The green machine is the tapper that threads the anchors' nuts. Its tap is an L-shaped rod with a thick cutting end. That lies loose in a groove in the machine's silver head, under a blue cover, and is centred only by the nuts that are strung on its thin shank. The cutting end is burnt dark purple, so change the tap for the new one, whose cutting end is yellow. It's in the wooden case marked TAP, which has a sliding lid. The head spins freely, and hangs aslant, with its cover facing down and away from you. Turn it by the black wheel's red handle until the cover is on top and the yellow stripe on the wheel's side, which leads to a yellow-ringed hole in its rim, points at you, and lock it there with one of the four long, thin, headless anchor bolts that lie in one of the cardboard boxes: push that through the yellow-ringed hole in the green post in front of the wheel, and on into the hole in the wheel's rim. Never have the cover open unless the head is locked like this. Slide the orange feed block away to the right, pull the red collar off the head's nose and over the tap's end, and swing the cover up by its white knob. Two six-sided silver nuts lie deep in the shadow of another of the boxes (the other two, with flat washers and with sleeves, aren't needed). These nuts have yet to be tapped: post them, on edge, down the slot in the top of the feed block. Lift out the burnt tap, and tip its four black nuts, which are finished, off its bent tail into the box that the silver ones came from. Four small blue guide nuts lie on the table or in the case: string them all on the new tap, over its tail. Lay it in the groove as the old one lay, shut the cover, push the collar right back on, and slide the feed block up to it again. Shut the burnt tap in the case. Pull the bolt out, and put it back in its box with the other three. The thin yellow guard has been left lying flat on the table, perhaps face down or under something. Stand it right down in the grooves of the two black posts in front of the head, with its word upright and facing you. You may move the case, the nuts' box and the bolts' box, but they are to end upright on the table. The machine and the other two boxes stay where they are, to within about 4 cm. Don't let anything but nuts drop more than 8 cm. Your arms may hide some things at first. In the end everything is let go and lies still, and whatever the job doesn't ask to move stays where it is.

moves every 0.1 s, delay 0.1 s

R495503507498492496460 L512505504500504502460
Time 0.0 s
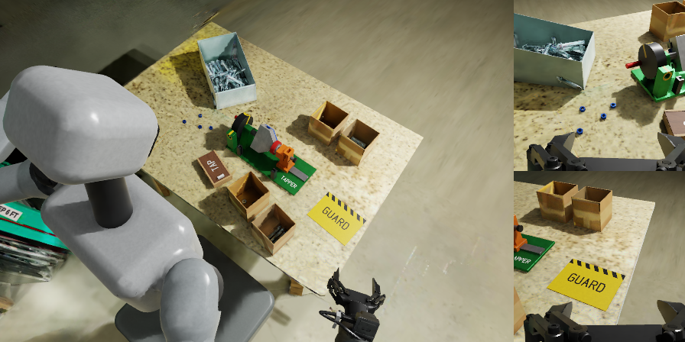C559 R567727312525558577595499470090e470693204 L394727451573559533544496411090e303694348

R489506514495484492460 L523509508501509503460
R484510521492477490460e529478497 L537515512501514505460e495475557
R482512525491474488460e537477499 L543519515501516506475e499470570
R480514528490470487469 L551523516501519508487
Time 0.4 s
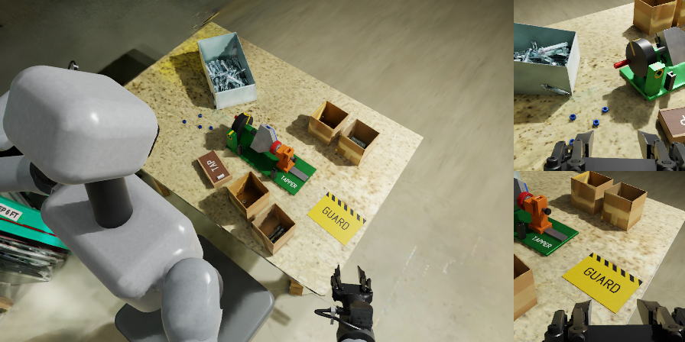C559 R562729317514561578599485494044e477689204 L405731455574562524531499405046e303689364

R478514531490467486481 L552524519501520509495
R478513533489466485494 L555524520501521508500
R477513533489466484500 L555525520501521508500
R477512534490465484500 L554526521501520509500
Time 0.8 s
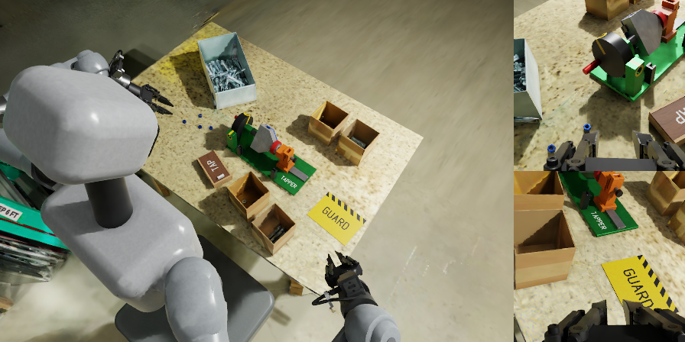C559 R553736328495572569585467541019e496683207 L428740462571571503501503400038e312681399

R476512534490465484500 L554525522501520509500
R476512534490465484500 L553525523502520508500
R475512534490465485500 L553525524502520508500
R475512535490465485500 L553525524502519509500
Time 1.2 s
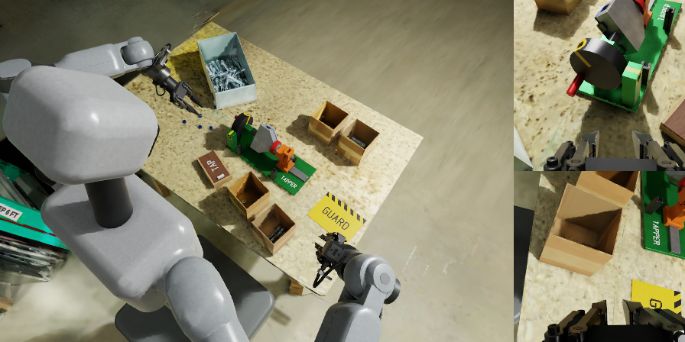C559 R545741340483584552547460579019e518680218 L452750469560578484469504405038e338676428

R475512535490465484500 L553524525502519509500
R475511535490465484500 L545521523501516507500
R474511535490464484500 L539519523501513507500
R474512535490464484500 L529516520502510506500
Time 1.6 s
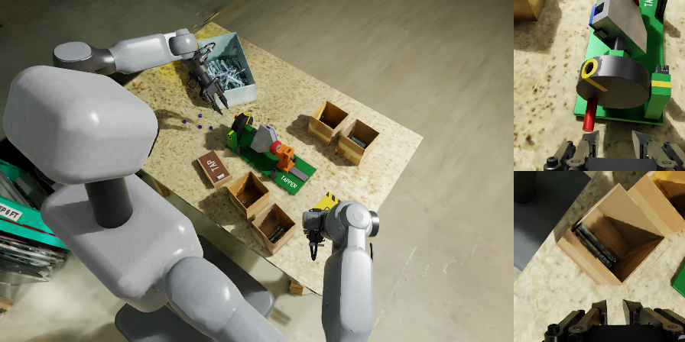C559 R536747351484594530496469595019e540678238 L473758476545584471444501417038e371675443

R474512535490465485500 L526513516502509504500
R477511530491469487500 L510508511501504502500
R480510527492473488500 L501504507
R483508523493478490500 L496501504
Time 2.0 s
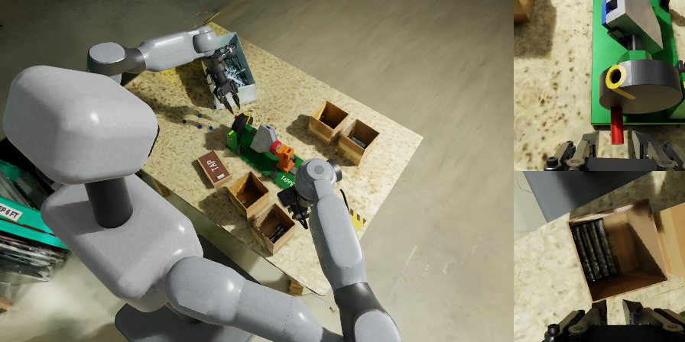C559 R529751362495599512450487586019e554676264 L481762480538587468435500424038e390677445

R484507520494480491500e509477553 L498501501
R491503512497488495500e504479530
R499499505499496497500 Le502495500
R502499502 Le502495500
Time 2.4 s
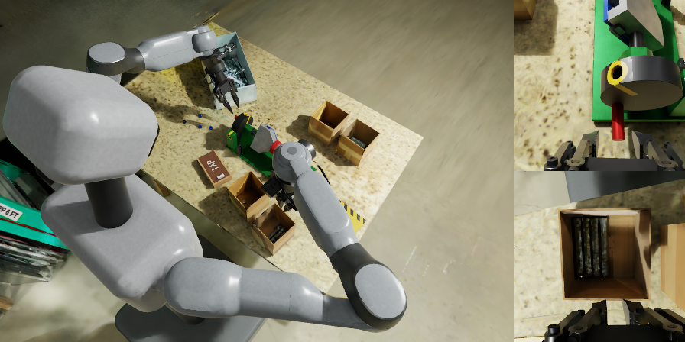C559 R524754368503600505432498573019e558671281 L481762480538587468436500423038e390677445

hold
L502499500
L502499499
hold
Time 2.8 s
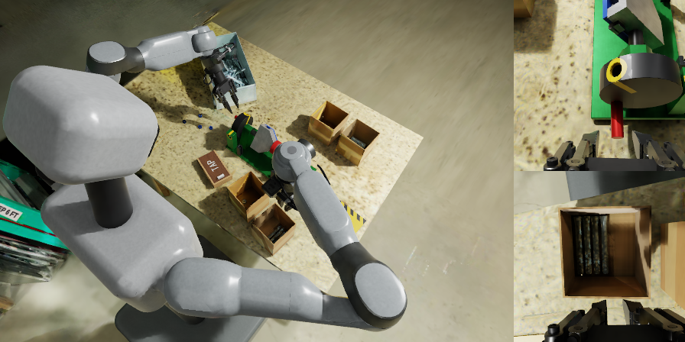C559 R524754368503600505432498573019e558670281 L481763480538587468436500423038e390676445

hold
hold
hold
R494505494501499501500 L503506498
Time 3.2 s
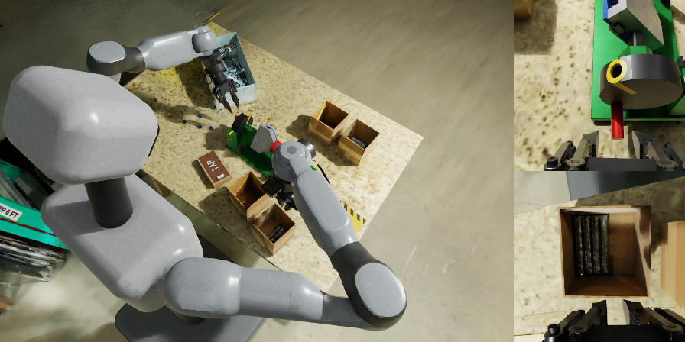C559 R524754368503600505432498573019e558670281 L481762480538587468436500423038e390676445

R488510487502499502500 L505512495
R487521484 L506519491
R490528486501499502500e498496489 L506522490
R493536490e499495497 L505521490
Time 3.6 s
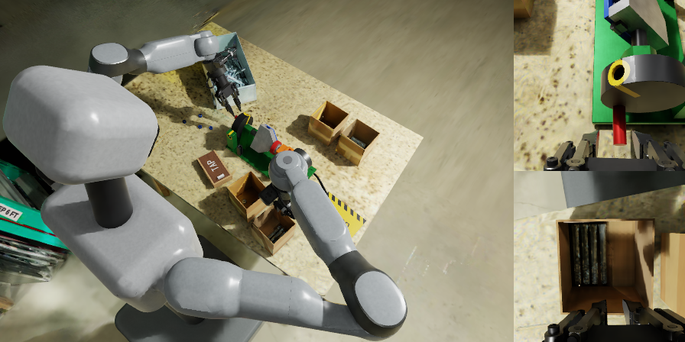C559 R521759365501600508431495572019e557672277 L483767479538587469436500423038e391677445

R500538493 L504518491
R499533496 L502510495
R497529496 L500505498e504496500
R498524497 Le504494500
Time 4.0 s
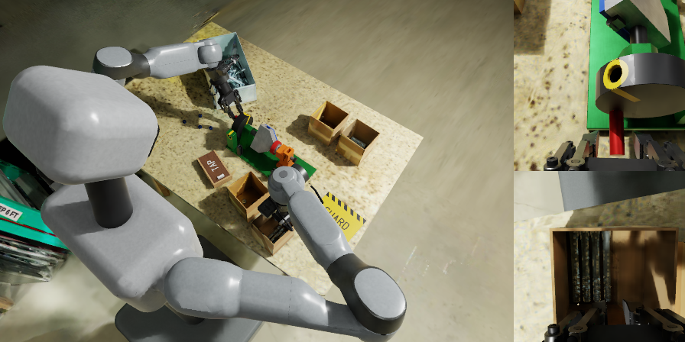C559 R520772364501600509431494572019e557672277 L485772476538587468436500423038e393680445

R498522497e501500508 L498501502
R498516498e501497508
R500512498
R500509500
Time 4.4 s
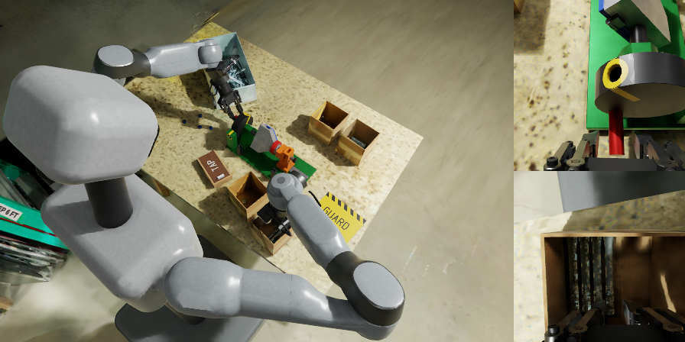C559 R520780363500600508431494572019e558673280 L485772476538587468436500423038e393678445

R499510499
R499509499
R499508499
R499508499
